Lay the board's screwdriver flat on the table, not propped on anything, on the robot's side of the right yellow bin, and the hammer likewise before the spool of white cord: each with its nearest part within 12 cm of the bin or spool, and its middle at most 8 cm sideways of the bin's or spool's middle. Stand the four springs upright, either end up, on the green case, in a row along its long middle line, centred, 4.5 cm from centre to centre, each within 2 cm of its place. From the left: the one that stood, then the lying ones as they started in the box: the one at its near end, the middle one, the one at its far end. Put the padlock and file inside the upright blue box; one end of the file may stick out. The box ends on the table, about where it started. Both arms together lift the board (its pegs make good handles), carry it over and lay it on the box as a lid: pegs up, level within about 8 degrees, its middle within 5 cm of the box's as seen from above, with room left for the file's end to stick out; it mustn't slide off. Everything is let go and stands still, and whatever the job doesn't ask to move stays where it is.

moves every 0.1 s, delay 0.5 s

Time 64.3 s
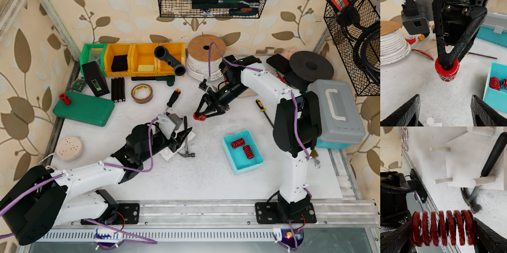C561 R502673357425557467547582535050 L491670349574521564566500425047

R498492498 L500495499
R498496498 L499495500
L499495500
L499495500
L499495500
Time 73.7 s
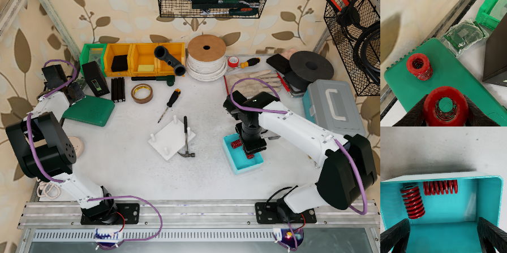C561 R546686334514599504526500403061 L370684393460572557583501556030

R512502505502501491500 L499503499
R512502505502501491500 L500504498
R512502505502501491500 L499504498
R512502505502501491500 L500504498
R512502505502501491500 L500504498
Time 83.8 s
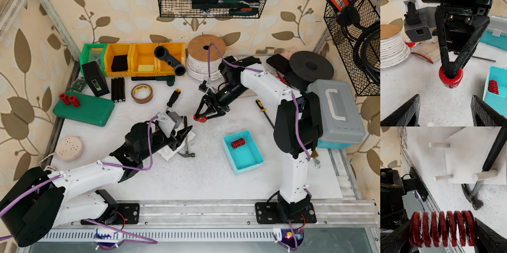C561 R502673355426558466548581533050 L491668349574520564565500424047

R495489500503499506490 L499496500
R494489500503499506490 L500496500
R495489501503499506490 L500496500
R495489501503499506490 L500496500
R494489500503499506490 L499496500
R494489500503499506490 L499497500
R494489500503499507490 L499497500
R494488500503499507490 L500497500
R494488500503499507490 L513487504502503493500
R494487500503499507490 L525478507504505487500
R494487500503499507490 L532486512503505488500
R494487500503499507490 L534490516502504489500
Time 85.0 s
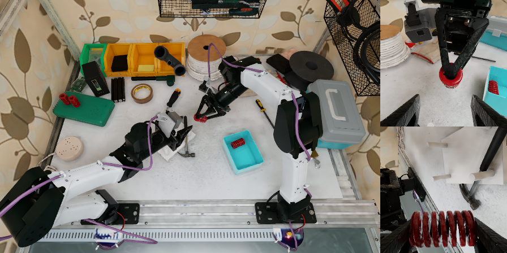C561 R502673356427559466549580533050 L491668349574520564565500424047

R494487500503499507490 L531486519502502491500
R495488500502499506490 L527485521502499493500
R495488499502499506490 L523483518503499494500
R496488498501499505490 L521485515502499494500
R496489498501499505490 L515487510502499495500
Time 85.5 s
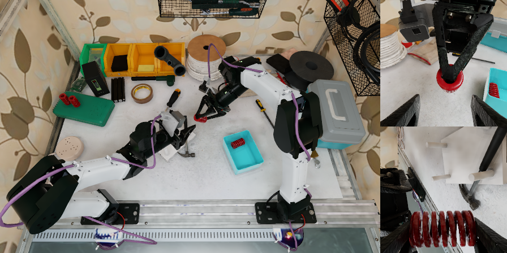C561 R502674356427559467549580534050 L495671352576518563564497423047

R497489498501499504490 L511488507501499496500
R497490498501499504490 L503494503501500498500
R497490498501499504490 L498501501500501500500
R497490498501499504490
R497490498501499504490
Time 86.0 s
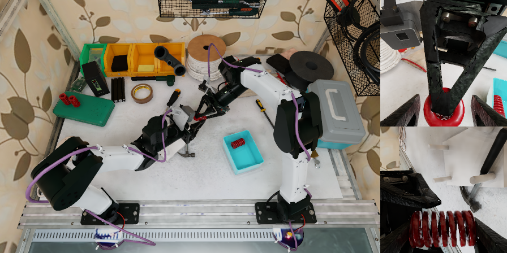C561 R502673356426558467548581534050 L503672357577516562563496422047

R497490498501499504490
R497490498501499504490
R497490499501499504490
R498492499502499503490
R499493499
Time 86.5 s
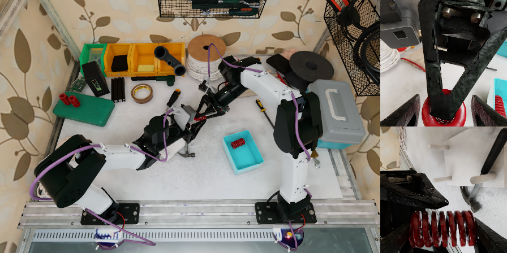C561 R502673356426558467548581534050 L504672358577516562563496422047

R499494499
R499494499
R499494500
R499494500
R499494500
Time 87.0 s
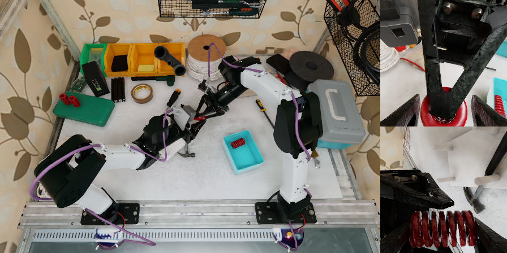C561 R501672356424556466546582534050 L504672358578516561562496422047

R499494499
R499494500
R499494500
R500494500
R499494500
R499494500 L500500500500499500492
R500494500 L500500500500499500492
R499494500 L500500500500499500484
R499494500 L500499500500500500484
R500494500 L501500500500500500484
R499494500 L501499499500500500484
R499494500 L501499499500500500492
R500494500 L501499499500500500492
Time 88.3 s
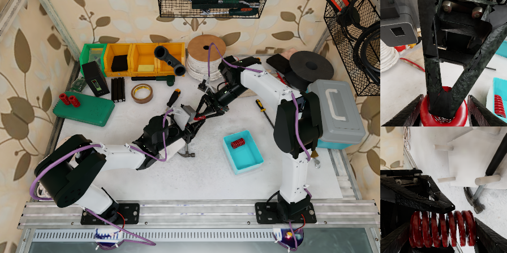C561 R501672356424556466545582534050 L504673358578516561562496422038

R499494500 L501499499500500500492
R499494500
R499494500
R499494500
R500494500
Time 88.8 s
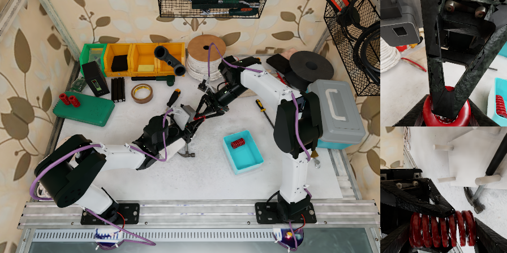C561 R501672356424556466545582534050 L503673358577516562563496422029

R500494500
R500494500
R500495500
R499495500
R500494500
R500494500
R500494500
R499494500
R500494500501500501514
R500495500501500501512
R500495500501500501510
R500498500 L501497500
L501497500
L500498500
R519489503500500496500 L501498500
R539480506500499492500 L501498500
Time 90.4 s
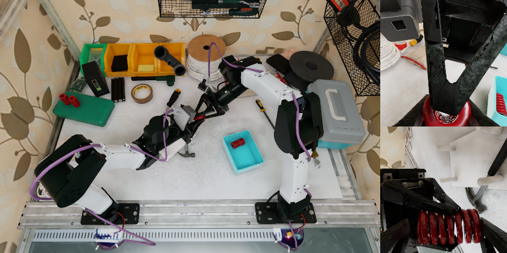C561 R501671356424555467545583535061 L503673358577517562563496423029

R560479504505503477500 L501498500
R575487500508507462500 L500505500
R571513489510510452500 L484513496494498504490
R562528485512512447500 L468514493492495504490
R557535486515516447500 L438517500487483506490
R557538490517520448500 L416515512483471507490
R555536497522524453500 L408503524484465505490
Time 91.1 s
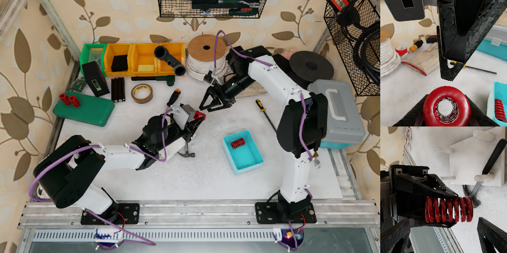C561 R509664359426561472549577540061 L503671358577515562563496422029

R554530501527526458500 L408496529484463504490
R542538503524521467500 L409502525483464504490
R531547505519516475500 L410505522482465505490
R521552508510511483500 L410508522481466505490
R515553509502508487500 L410511523481465505490
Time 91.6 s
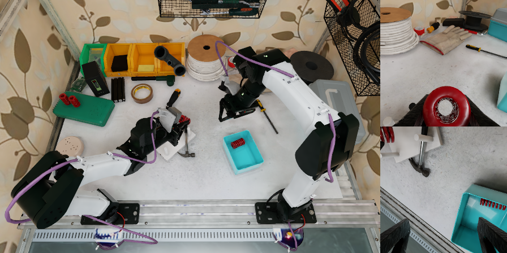C561 R526667349464593491583536542061 L486674358565526571575493434029

R511536511501506490500 L410510522481465503490
R510524511501505491500 L411508521482465503490
R511521509500504490500 L410505520483465502490
R512522507499504489500 L409502520484465502490
R513522506498504489500 L409500520485465502490
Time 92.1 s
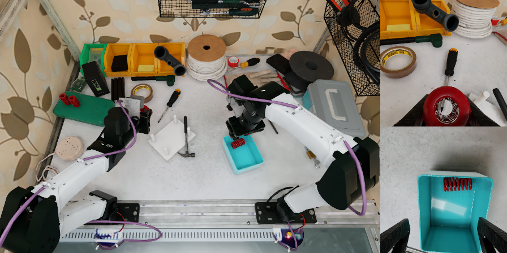C561 R536679341491599510594505534061 L450674368526544586597490476029

R512522506498504489500 L410500520486465501490
R512520505499504490500 L413502525488467501490
R512519505499504490500 L415504529491470501490
R513518505499504490500 L432512536497481501490
R513517505499504490500 L447519540503491502490
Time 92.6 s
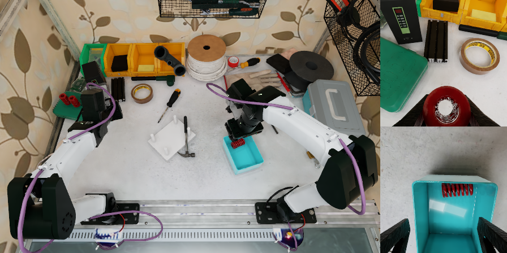C561 R536683342491599511594505533061 L415676376486562577597494522029

R512517505499504490500 L467522531504497501490
R512517505499504490500 L479517526504499501490
R513518505499504490500 L488503520505500502490
R512518505499504490500 L491492517506500502490
R512517505499503490500 L494496509504501501490
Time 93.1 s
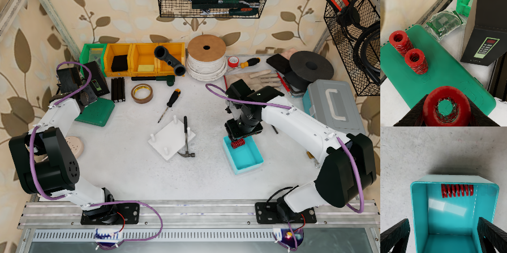C561 R536684342492599510594504533061 L384680387461571559584500555029

R513517505499503490500 L496504503501500500490
R513517505499503490500 L497505502
R512517505499503490500 L497505502
R512517505499503490500 L497505502
R513517505499503490500 L497505502
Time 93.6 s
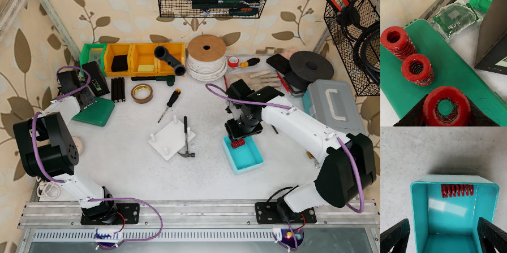C561 R536684342492599510594504533061 L379689391460572557582500557029

R513518505499503490500 L497505502
R513518505499503490500 L497505502
R512517505499503490500 L497505501
R512517505499503490500 L499503500
R512518505499503490500
R512517505499503490500
R512518505499503490500
R512517505499503490500
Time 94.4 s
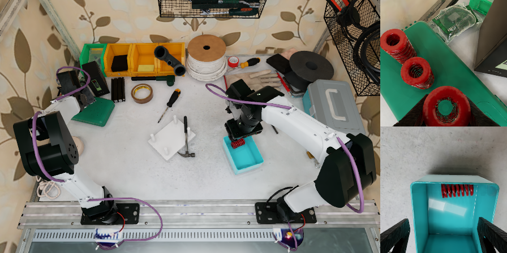C561 R536684342492599510594504533061 L378689392460572557582500557029

R513517505499503490500
R500500500500500500500
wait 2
R504502502501501497500
R506505504500501495500
R506506504500501495500
R506506504500501495500
R506506504500501495500
R506506504500501495500
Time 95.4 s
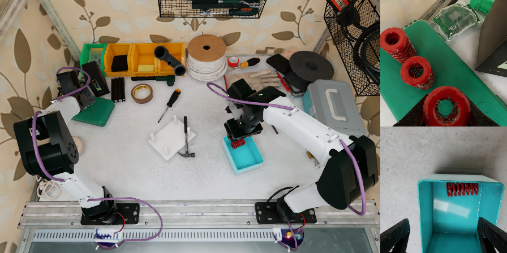C561 R535682341488599510594508533061 L378690392460572557582500557029

R506506504500501495500
R505506504500501495500
R505506503500501496500
R504505503500501496500
R504504502500501497500
R503504502
R503504502
R503504502
R503504502
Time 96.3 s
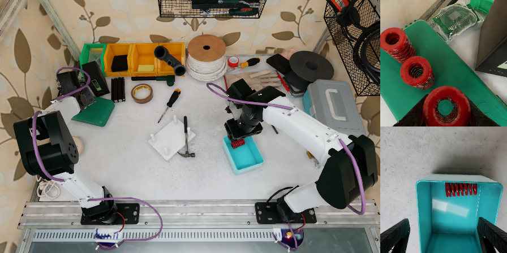C561 R535683342489599510594507533061 L378690392460572557582500557029

R503503502
R503504502
R503503502
R502503501
R502503501
R507508505502502494500 L500506502501498501490
R512514510503504489500 L499513504503496501490
R515520511503505486500 L500519503502496501490
R516526511503505484500 L500522501501496501490
